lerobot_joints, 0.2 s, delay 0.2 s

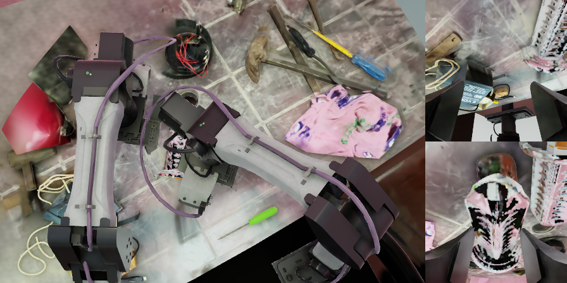R joints 24 99 69 -60 0 -111, 305 -133 79, 1 0 -100, 71 70 1, 59. L joints -29 140 142 -92 0 7, 379 31 124, 0 0 -100, -58 -81 0, 86. Camera 106 -20 985, 22 -12 -97, -46 -89 0
{"right_j1.pos": 23.9, "right_j2.pos": 98.5, "right_j3.pos": 69.2, "right_j4.pos": -59.9, "right_j5.pos": 0.2, "right_j6.pos": -110.6, "right_grip.pos": 67, "left_j1.pos": -28.7, "left_j2.pos": 139.8, "left_j3.pos": 141.7, "left_j4.pos": -92.1, "left_j5.pos": -0.4, "left_j6.pos": 6.9, "left_grip.pos": 99}

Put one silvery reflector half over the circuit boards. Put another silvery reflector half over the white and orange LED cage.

{"right_j1.pos": 24.4, "right_j2.pos": 102.5, "right_j3.pos": 61.9, "right_j4.pos": -49.7, "right_j5.pos": 0.3, "right_j6.pos": -111.6, "right_grip.pos": 50, "left_j1.pos": -28.6, "left_j2.pos": 140.8, "left_j3.pos": 142.4, "left_j4.pos": -92.3, "left_j5.pos": -0.4, "left_j6.pos": 6.8, "left_grip.pos": 100}
